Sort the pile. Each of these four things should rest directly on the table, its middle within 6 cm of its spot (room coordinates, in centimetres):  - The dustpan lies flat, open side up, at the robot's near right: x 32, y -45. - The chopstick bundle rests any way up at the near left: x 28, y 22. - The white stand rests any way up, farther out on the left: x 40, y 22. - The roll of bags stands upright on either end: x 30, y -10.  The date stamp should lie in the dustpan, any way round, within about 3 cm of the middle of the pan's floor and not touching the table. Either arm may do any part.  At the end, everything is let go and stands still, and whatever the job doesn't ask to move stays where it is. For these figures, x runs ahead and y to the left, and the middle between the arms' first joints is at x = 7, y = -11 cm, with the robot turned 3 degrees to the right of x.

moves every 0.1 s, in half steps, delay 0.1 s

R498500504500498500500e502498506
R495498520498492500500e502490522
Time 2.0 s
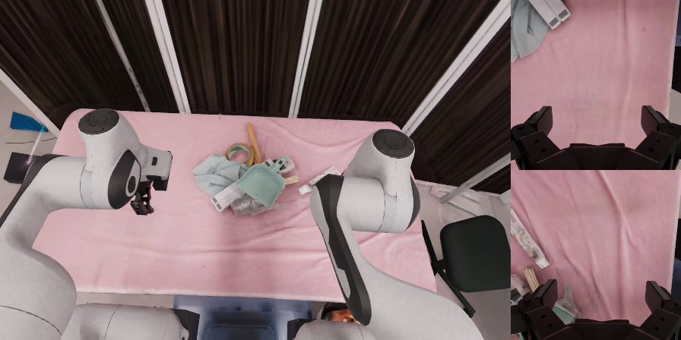C563 R561696323501600502494502400085e553612204 L434697330503600500497500400085e429612213

R489496541498484500500e506478549
R479498569494474502500e510464585
R467508598492464501500e513452627
R455520625488454503500e514446667
R443538648484448505500e511450701
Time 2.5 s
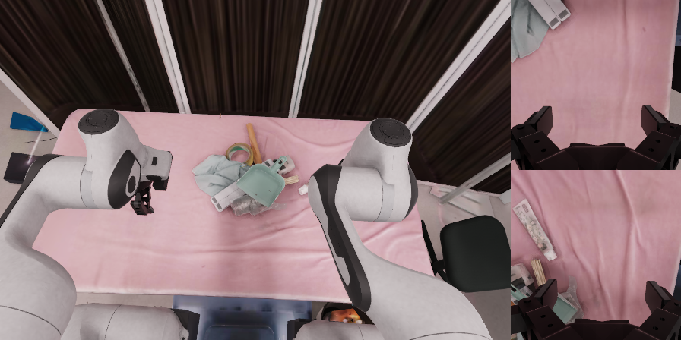C563 R559693332501600503510503401085e554609214 L434697330503600500497500400085e429612213

R432556663482444505500e507460727
R421574673481442507500e500478743
R411592674481440509500e494500746
R405608669481440511500e486524744
R402622659483440513500e481544731
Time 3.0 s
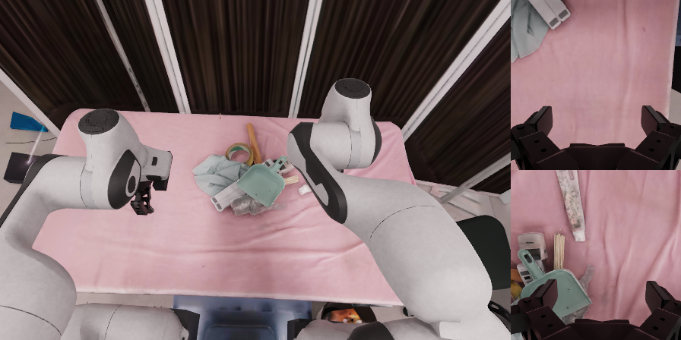C563 R546704359500600495546496411085e555605248 L434697330503600500497500400085e429612213

R403630645485444513500e476562715
R406632627487448513500e474572693
R412626608487454511500e471578666
R423612589489462511500e474576636
R435590569491470509500e478566607
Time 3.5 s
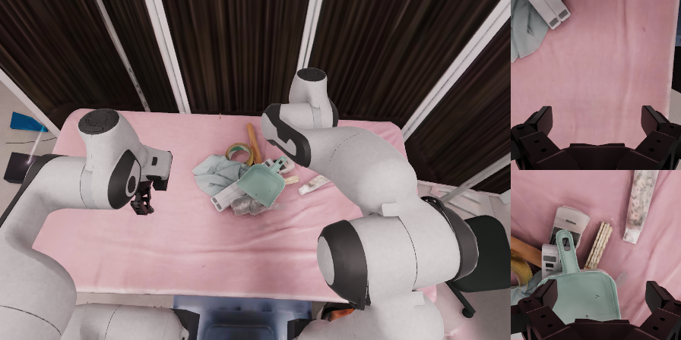C563 R531727380498599487572492431085e551614279 L434697330503600500497500400085e429612213

R454562549495480510500e484550573
R470536532497488508500e491532543
R483516519498494506500
R487504511
R487502507
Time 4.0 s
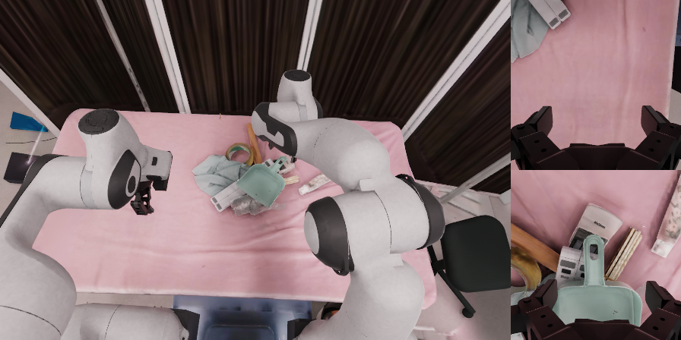C563 R527734386497599485578493438085e549620289 L434697330503600500497500400085e429612213

R490504503
R490508501
R492508499
R494508500
R496504500
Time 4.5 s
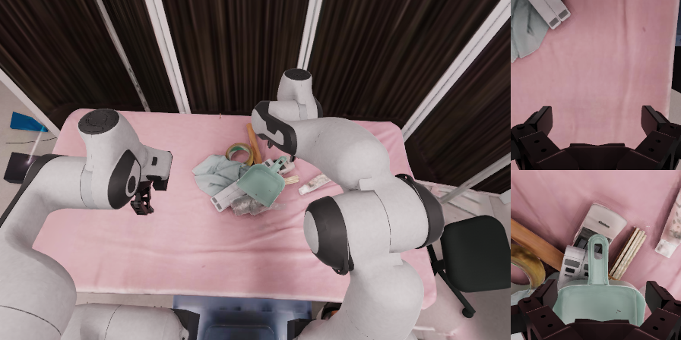C563 R526734386496599485578494438085e549621289 L434697330503600500497500400085e429612213

hold
hold
hold
hold
hold
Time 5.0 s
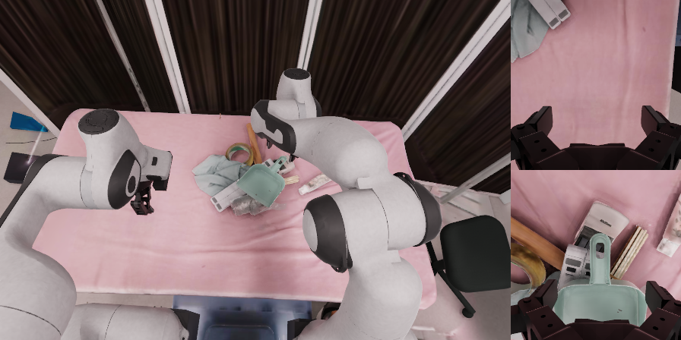C563 R525735387495599484578493438085e548622290 L434697330503600500497500400085e429612213

hold
R498528494502500500470
R495554492502498500470
R495580488502498500471
R493598485502498500486
R495590488
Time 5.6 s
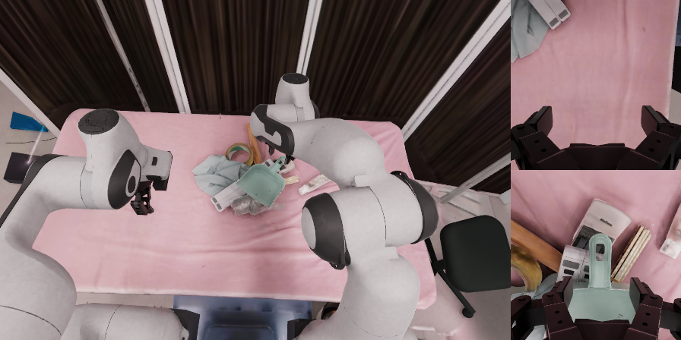C563 R524742385496598482579493439055e548623292 L434697330503600500497500400085e429612213

R497572490
R498542496
R500520498506500500500
R500506500506500500500
R500502500506500500500
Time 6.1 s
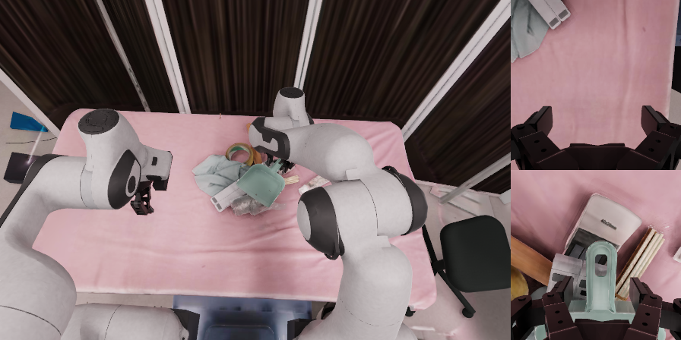C563 R524752384496598481579492439055e547627296 L434697330503600500497500400085e429612213

R500502500506500500500
R500502500506500500500
hold
R500500494
R500496494502500500460
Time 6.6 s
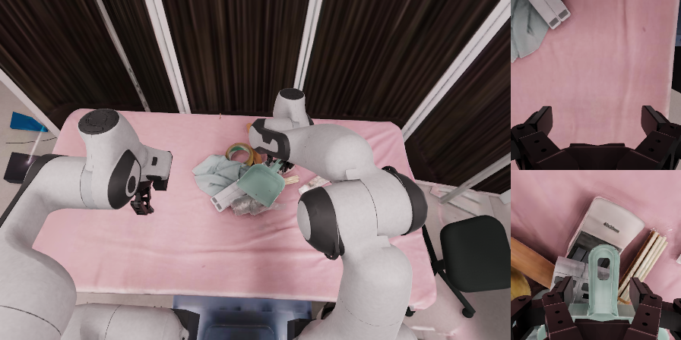C563 R524753385495599483579493439055e547627296 L434697330503600500497500400085e429612213

R500494494502500500460
R500492496500500500460
R500492496500500500460
R500494498500500500473
R500496498500500500473
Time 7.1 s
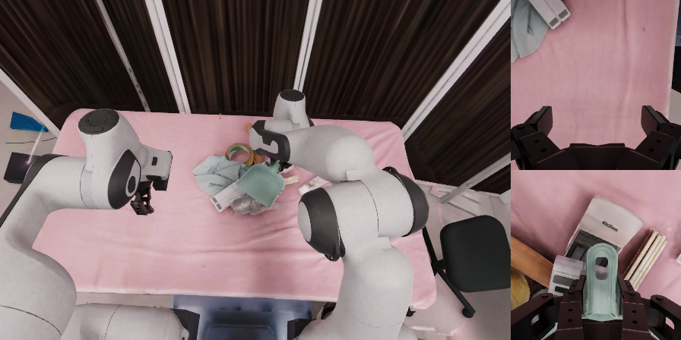C563 R524752384495599484579494439027e547626295 L434697330503600500497500400085e429612213

R500498498500500500473
hold
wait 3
R500486502
R500472502
R500438500
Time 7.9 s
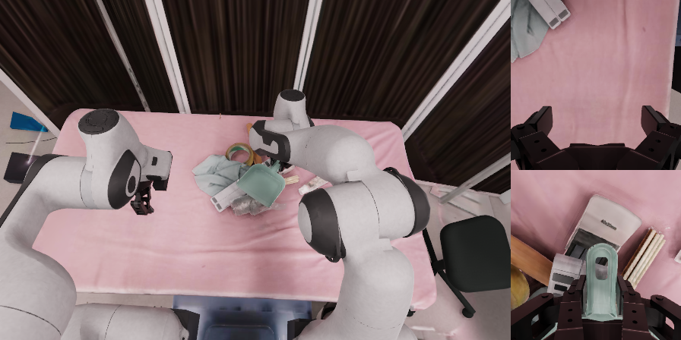C563 R524751384495599485579494439027e547625294 L434697330503600500497500400085e429612213

R500408498
R500420496
R500444496
R500474496
R500498496
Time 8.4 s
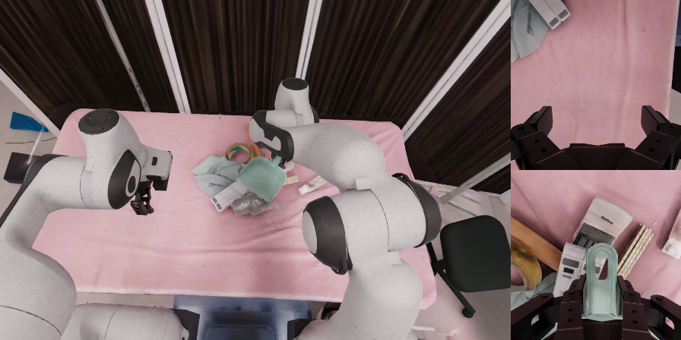C563 R524738384495599487579496439027e548621289 L434697330503600500497500400085e429612213

R500508496494500500490
R500508496
R498506500
R498506504
R497504508
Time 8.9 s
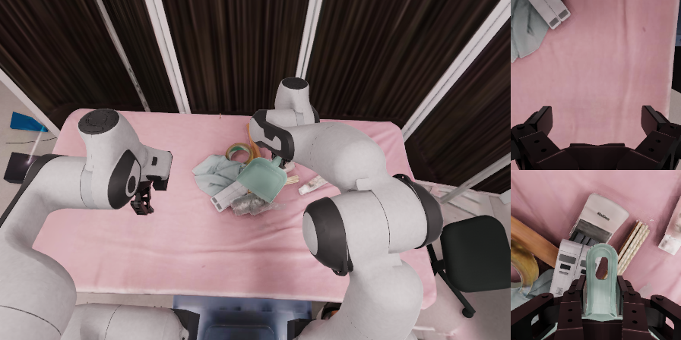C563 R524739383496599484579494439027e548621289 L434697330503600500497500400085e429612213

R497504508
R497502510
R497500508
R498498506
hold
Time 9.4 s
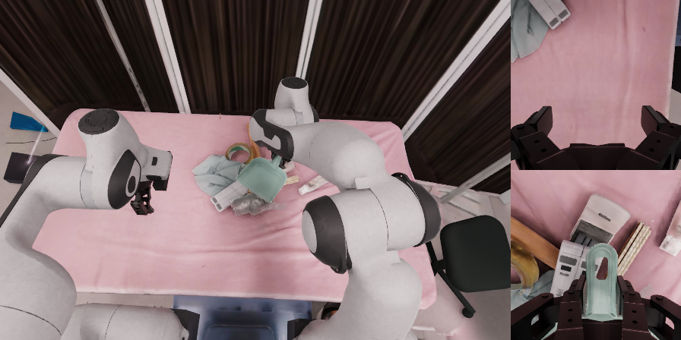C563 R524739384496599484579494440027e548621290 L434697330503600500497500400085e429612213

hold
hold
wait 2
R520504477500510498490
R539506457502518498490
R557508436502524496490
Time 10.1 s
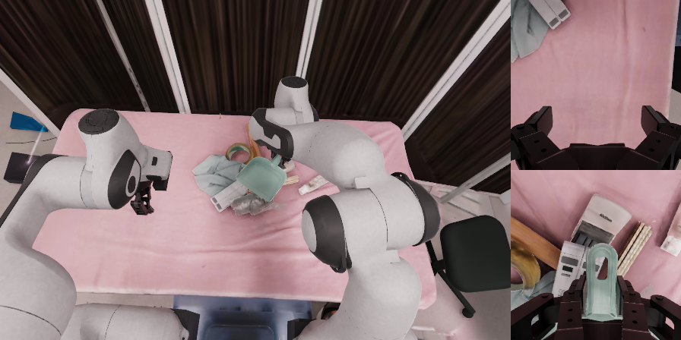C563 R525740383495598483578493437027e549621289 L434697330503600500497500400085e429612213

R568506421506528496490
R573500413508530497490 L525512510502498502500
R571494407510530497490 L549524520502494504500
R569492405510530495490 L572536529502492504494
R567494405510530495490 L590548533502492504494
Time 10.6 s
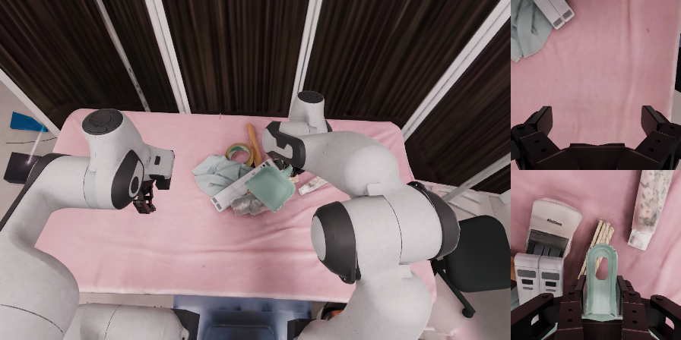C563 R537743372495599484566492425027e551616283 L438697332500600503499503400085e430611215

R565494407510530495490 L596556533500490504492
R565496407510530497490 L594560533498490504500
R567498409510530497490 L594558533498490502495
R567498409510530497490 L592554535498490502500
R567498409510530495490 L593548539500490502494
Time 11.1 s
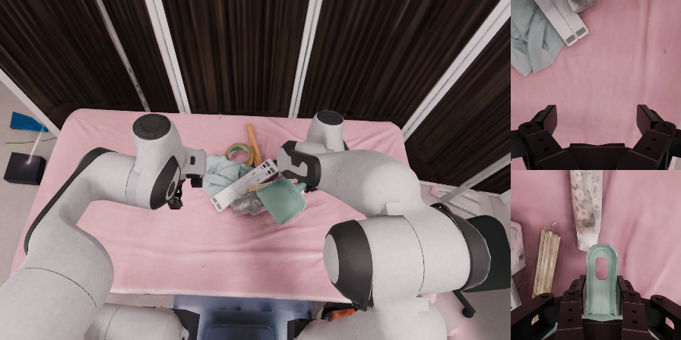C563 R548745358495599487551491414027e554611272 L453706338496600505504506400074e432608224

R563498408510530495490 L595546539500490502500
R563498408510530495490 L597546541498490502494
R563498410510528495490 L595548539498490502500
R565496411510528495490 L593548541498490502495
R565496411510528495490 L591550543500490504500
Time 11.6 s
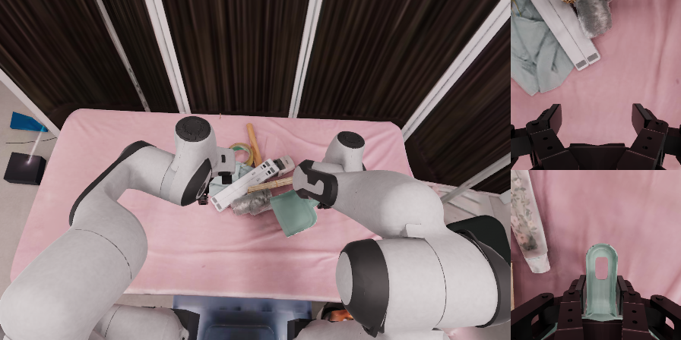C563 R560747345494599489534492406027e557607263 L469713343494600507511508401068e436605237

R565498411511528493490 L589550543500490506495
R565498409511528493490 L589550545500490506500
R565498409511526491490 L589550545500490506494
R565498409511526491490 L589550545500490506500
R563498410511526491490 L589552545500492506494
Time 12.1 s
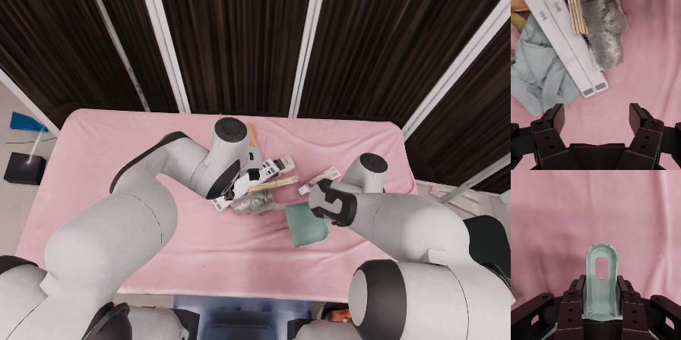C563 R572748331494600492515493401027e559605254 L484720350490599508517510402060e440605252

R561498410511524491490 L591552545502492506500
R559500412511524491490 L591552545502492506494
R559500412511524493490 L593552545502490504500
R557504414511526493490 L595552543500490504494
R555508414511528493490 L593552543500490506500
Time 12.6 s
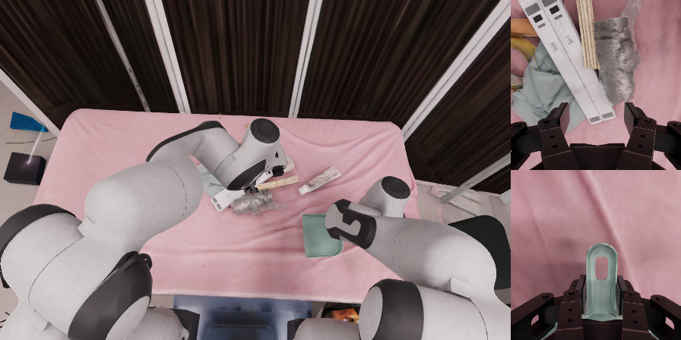C563 R585750318496600494497494400027e561604246 L499727356486598511522514403053e444608269

R548522419511526491490 L593552541500490506495
R542534425511524493490 L591552541499490508500
R526556442509514493490 L591552541499490508495
R515574457506506494490 L587552543499490510500
R504562472 L587554545501490510493
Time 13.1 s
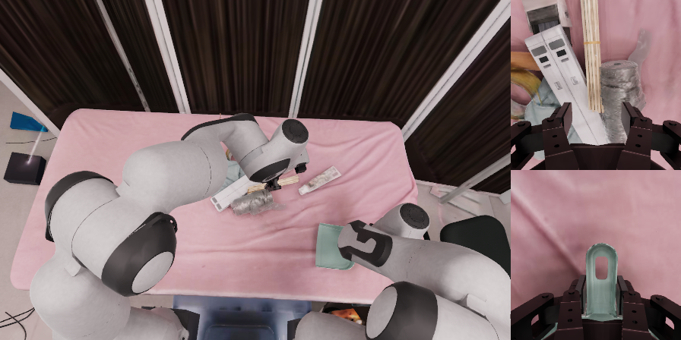C563 R594755307498600499481499402027e562604244 L515735362483598511527516405046e450616285

R499548482 L585554544501490510500
R497530490 L581554542501492508495
R496514498 L571550539501494508500
R496506502504496498490 L560544535500494506500
R496502502504496498490 L540532527500496506500
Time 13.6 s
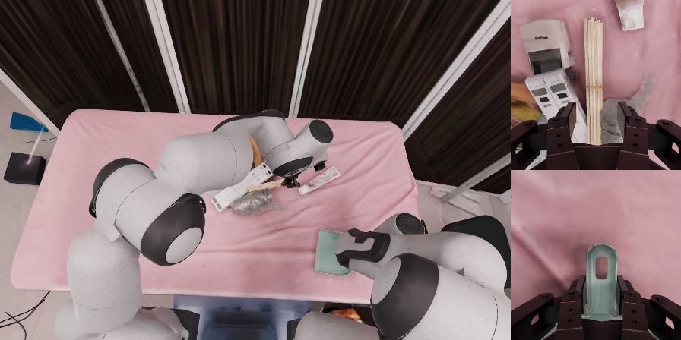C563 R594761304499600498480498402027e565605251 L529742368480597511531517407040e458625295

R496504500504496498490 L532526524502498506500
R494504496 L526522522502498506500
R494506494 L525520518
R495504492 L525520516
R496502496 L523522514
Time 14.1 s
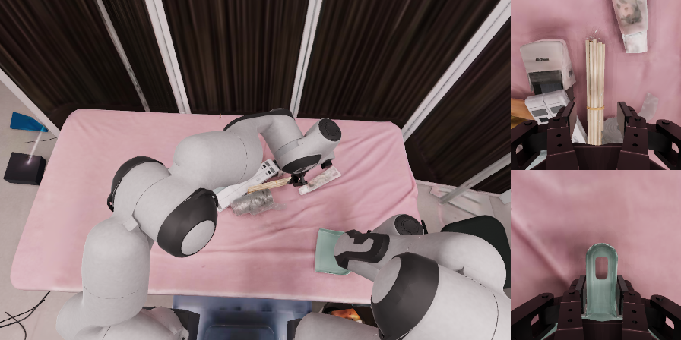C563 R593761305499600500481500402027e565605252 L534745371480597510532517407040e462630299

L521522514
L521522514
L519522513
L515518511
L511514509
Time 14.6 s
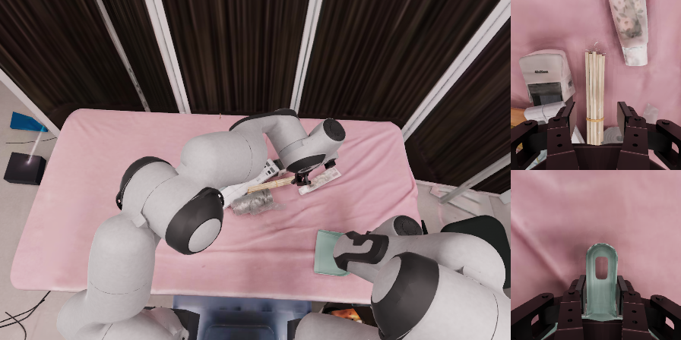C563 R593762304500600500482500402027e565605252 L537747372480597510532517407040e464633301

L506512506
L504510506
L504508506
L504508506
L504508504
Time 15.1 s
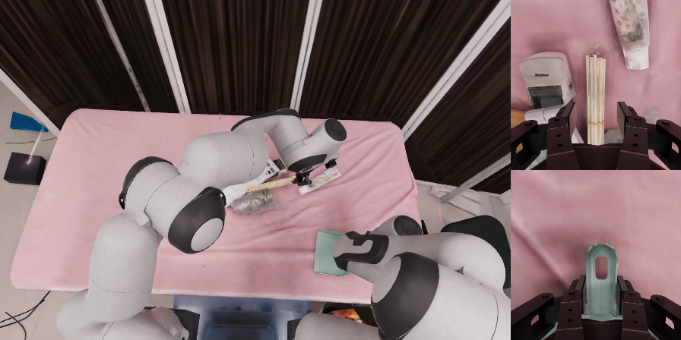C563 R593762304500600500482500402027e565605252 L537748372478597511532517407040e465634302

L504508502
L502506502
hold
hold
L498496500
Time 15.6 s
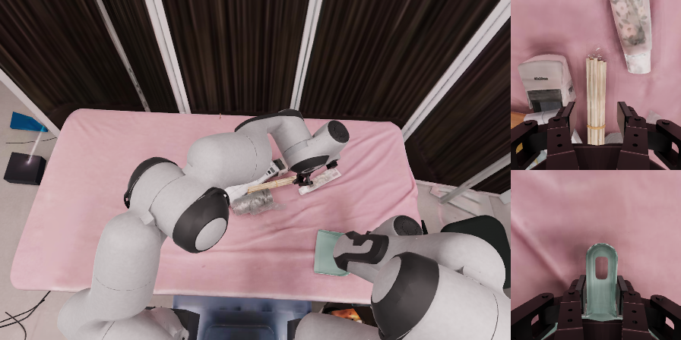C563 R593762304500600500482500402027e565605252 L538749373477597511532518407040e467636302

L498496498
L498496498
L498496498
L498496498
L498496498
L498496498
R502498500500500500524 L494518500
R502498500500500500524 L490540501
R500498498500500500524 L486556503
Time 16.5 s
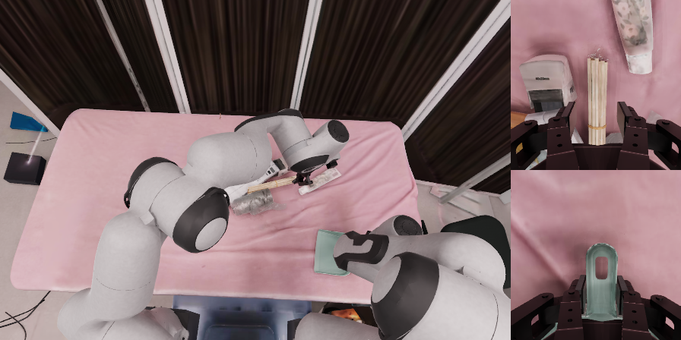C563 R593761305500600500482500402034e565605252 L537749373477597511532518407040e467637303

R500498498498500500517 L484570503
R500488498498500500505 L488572501
R500476498 L490568501
R498446498 L494554500
R496418498 L496542500
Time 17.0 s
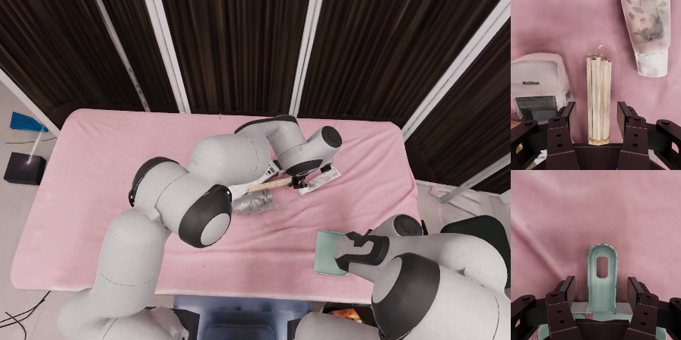C563 R594760304500600499482499402051e564605248 L534760374476597510532518407040e467640305

R494412500 L498530500
R492400499 L500526500
R490396495 L500524500
R488410493 L500524498
R488436493 L500522498
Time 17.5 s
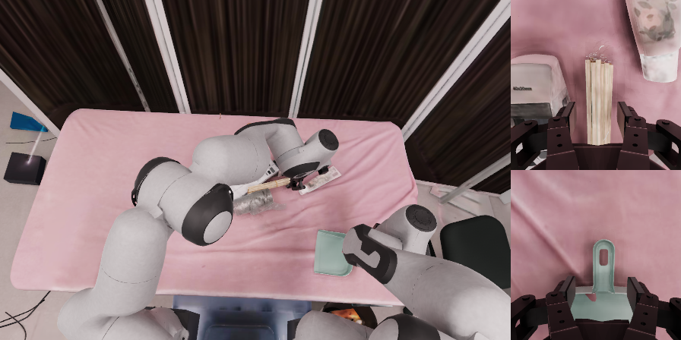C563 R595745305500600499481499402051e558604231 L533763375476597510532518407040e468642306

R488464493 L500522498
R489488491 L502518498
R489500489 L502516498
R489504489 L502514498
R489502491 L502512498
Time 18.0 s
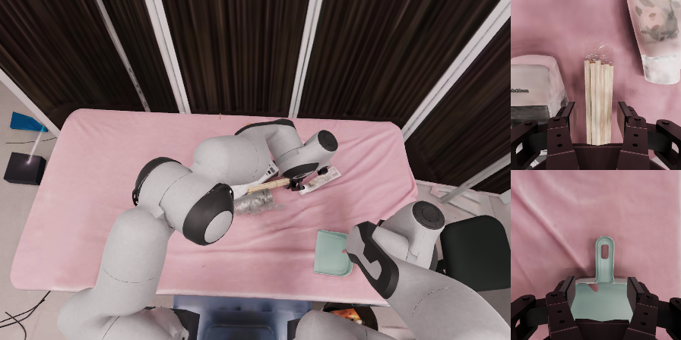C563 R594740305500600500482500402051e555606222 L533764375476597510532518407040e468642307

R492500493 L502512498502502496460
R496498498 L500512496502502498460
L498508496500502498460
R498496500 L498504496500500500475
L498504498500500500476
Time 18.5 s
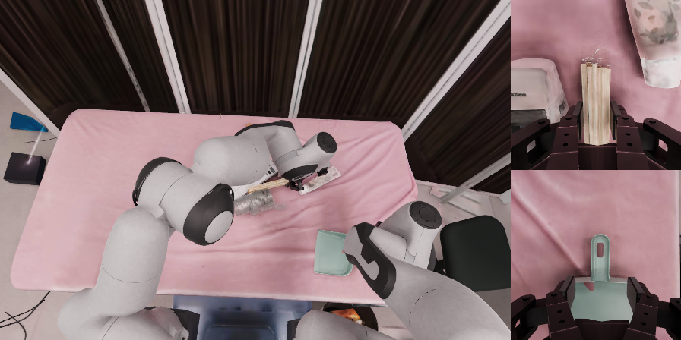C563 R594741304500600499482499402051e554606222 L534765375477597511531518407024e468642307

L498504498500500500476
L498504498
L498504498
L498504498
L498504498
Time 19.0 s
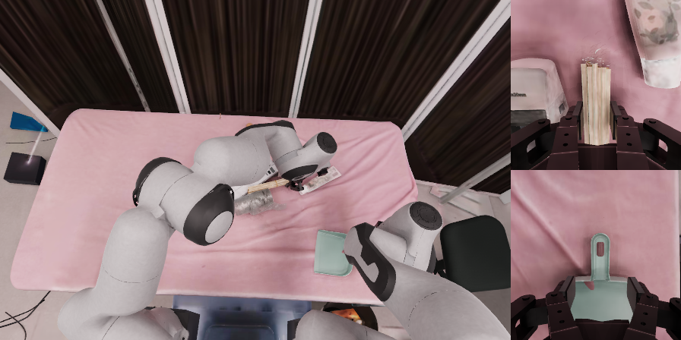C563 R593740304500600499482500402051e554606221 L534765375477597511531518407024e468642306

L498490498
L498476498
L498450498
L498428498
L498414496
L497424492
L495430486
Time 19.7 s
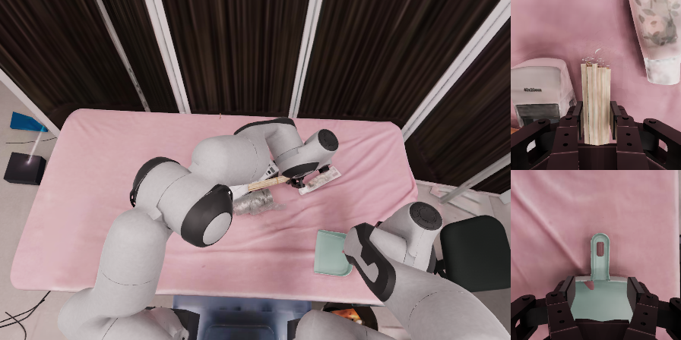C563 R593740304500600499482499402051e554606221 L534758376478596514531521407024e467639305

L493440483492500501490
L493446481492500499490
L493450483490500499490
L493452483490500499490
L493454483490502501490
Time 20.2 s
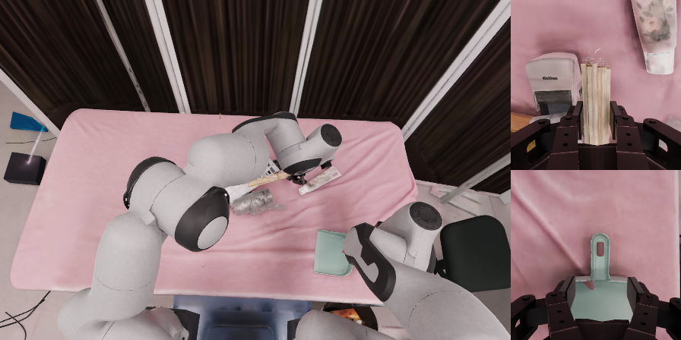C563 R593740304500600499482499402051e554606221 L534752376478596515532522408024e466636302

L495456484490502501490
L495456484490502499490
Re510500497 L495458484490502499490
Re510500497 L495464484490502499490
L493470483490502499490
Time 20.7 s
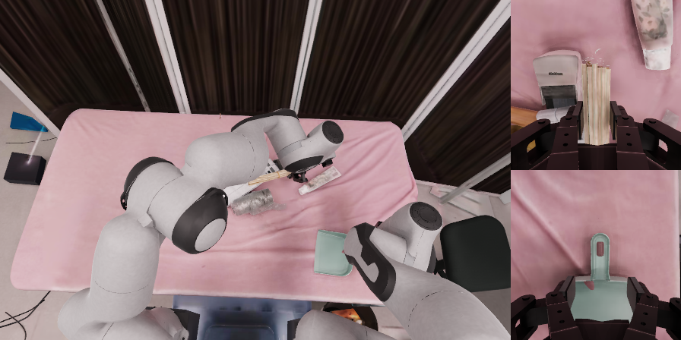C563 R594740304500600500481500402051e554606221 L534749376477596515532522408024e466634301

L493474483490502499490
L493476483490502499490
L495478488492502499490
L494482494
R504500500 L498492496
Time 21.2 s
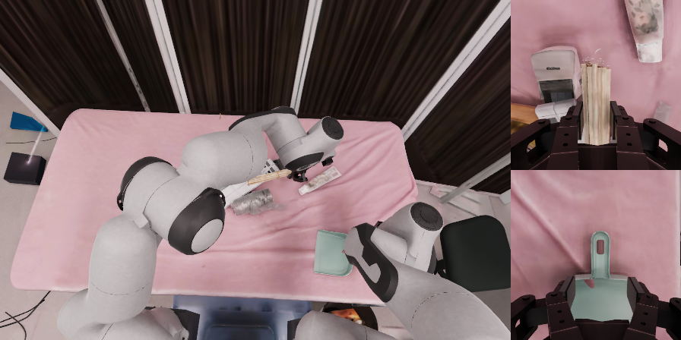C563 R593740304499600500482500402051e555606220 L534746375478597512531518407024e465633301

R504500500
L502504498
L502506500
L502504502
L504502504
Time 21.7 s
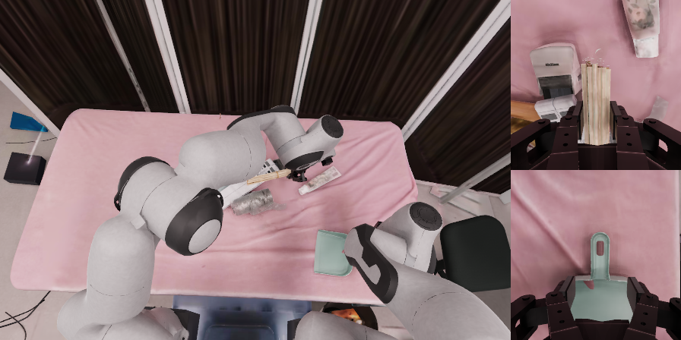C563 R593740304500600500482500402051e555606220 L533745374478597511531518407024e463631300

L504502504
L504502504
L504502504
L504502504
L504502504
L477504488498500498490
L452506472494502498490
L433506459492504495490
L416500448492506495490
L408494439492508493490
L408488437494508494490
L409488433494508494490
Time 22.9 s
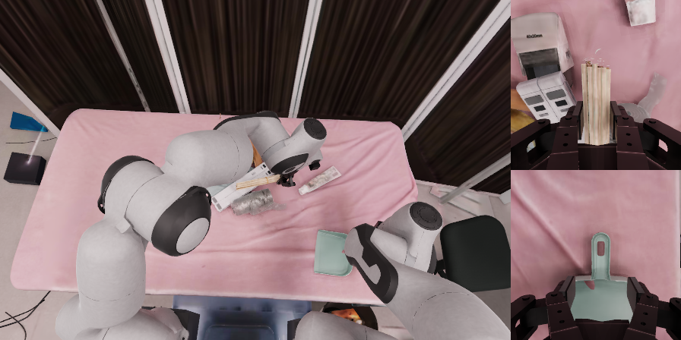C563 R593740304500600500482500402051e555606220 L521748368481598505529511405024e457626297

L407488431494508496490
L411490433494508496490
L411492433494508496490
L411494435492508493490
L414494437494508494490
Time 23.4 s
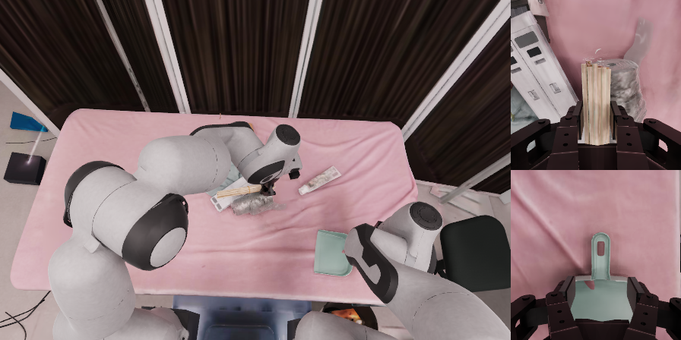C563 R593740304500600500482500402051e555606220 L506748358484599500526504403024e450618289

L412494437494508494490
L410492437494508494490
L414492437494508496490
L412492437496508496490
L412492437496508496490
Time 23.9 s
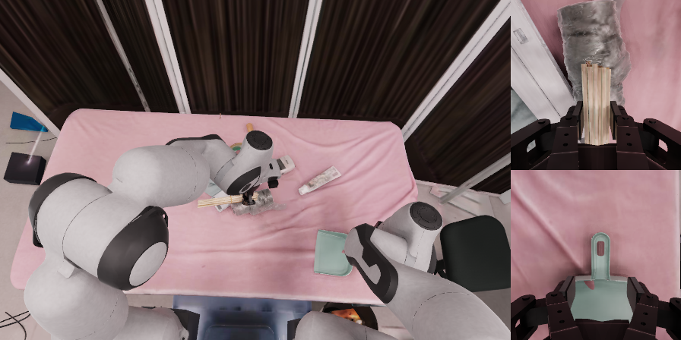C563 R593740304500600500482500402051e555606220 L491749348488599494522497402024e444612281

L416492440496508494490
L414494439496508494490
L410494439496508496490
L414494441496508496490
L412494441498508496490
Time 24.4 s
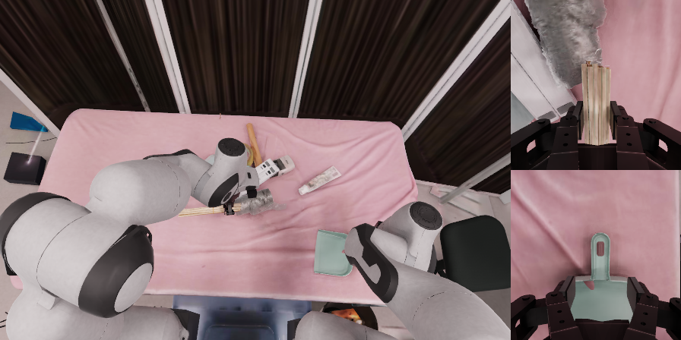C563 R593740304500600499482499402051e555606221 L477749339491599488517489402024e441608271

L410494443498508496490
L414494445498508496490
L412494443496508496490
L410494443496506496490
L414494443496506496490
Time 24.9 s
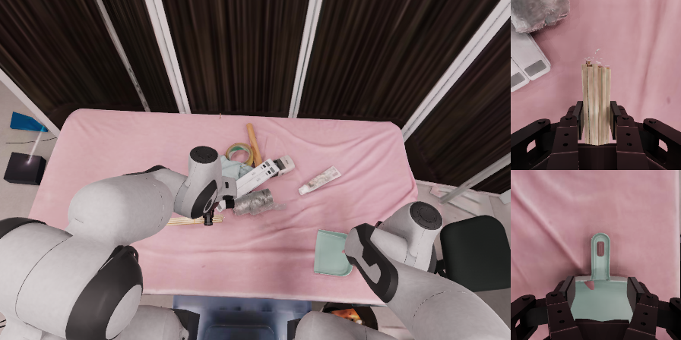C563 R593740304500600499482499402051e555606221 L462750329494598483512484402024e439605262

L412494441496506496490
L412494439496508496490
L416494442496508496490
L416494440494506496490
L414492437494506496490
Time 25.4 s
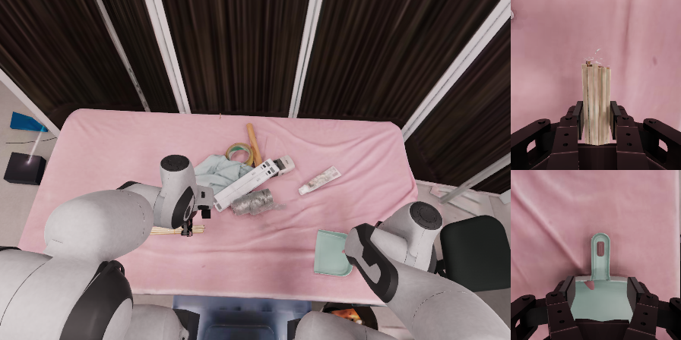C563 R593740304500600499482499402051e555606221 L447751321497598479508479402024e436604255

L418492440494506496490
L418494438492508495490
L416496438492508495490
L418498440492508497490
L420514438494508500490
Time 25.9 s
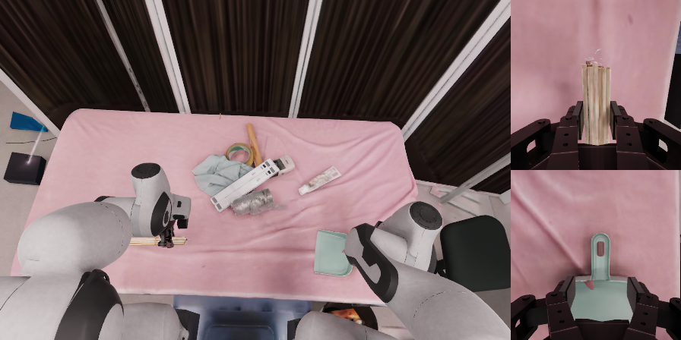C563 R593740304500600499482499402051e555606221 L433751311502596473504473404024e434604250

L425528434494510500490
L435536437494510500490
L448550438498508502490
L460562441500506502490
L475564456500506502490
